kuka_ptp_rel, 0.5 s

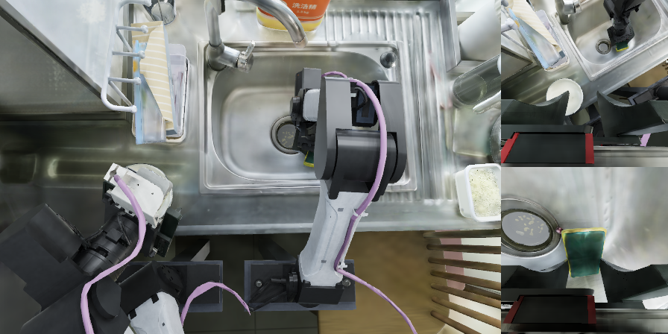R joints -3 136 63 -20 26 12, 291 -217 -128, -6 -43 -90, -23 -87 44, 61. L joints 35 33 38 -66 46 53, 157 122 156, 68 -39 -62, -50 -87 0, 59. Camera 141 0 698, 13 -5 -99, 0 -100 5

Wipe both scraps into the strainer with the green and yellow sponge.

R: PTP_REL {A1 -0.25, A2 0.76, A3 0.21, A4 0.68, A5 0.39, A6 0.04}
R: GRIP(48.3)
L: GRIP(59.6)
